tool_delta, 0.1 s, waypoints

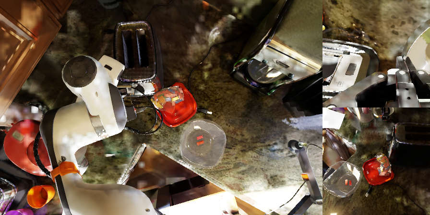R -167 814 137, -2 100 -2, -96 -2 -27, 3. Camera 996, 0 99 14, 100 0 0

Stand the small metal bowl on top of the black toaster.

R490467409503499499497
